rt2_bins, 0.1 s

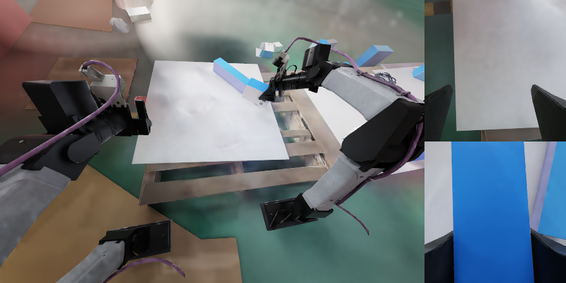R 517 -285 146, 53 61 -59, 74 -67 -3, 62. L 378 261 187, 79 -11 -60, -14 -99 0, 87. Camera 113 57 557, 39 -12 -91, -14 -99 7

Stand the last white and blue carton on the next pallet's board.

0 127 116 127 128 129 117 191 128 128 128 128 128 128 0
